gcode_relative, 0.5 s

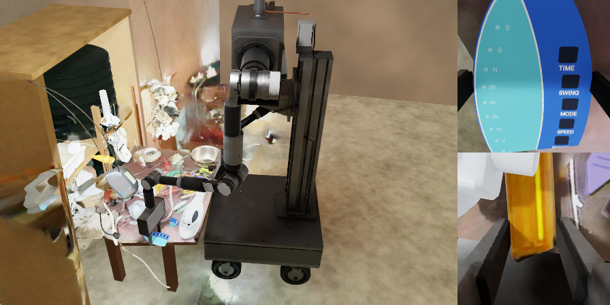R 267 -79 18, 37 3 -93, 10 -99 1, 25. L 470 314 12, -1 0 -100, -25 -97 0, 69. Base. Camera 28 1542 1319, 8 -82 -56, -100 -10 0

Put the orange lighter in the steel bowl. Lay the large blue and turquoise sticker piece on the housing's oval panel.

T1 G91 G1 X-26.5 Y-14.7 Z1.4 A0.1 B-0.2 C-0.1 S0.0
T2 G91 G1 X-9.7 Y-2.0 Z44.3 A0.7 B-0.6 C12.9 S66.8
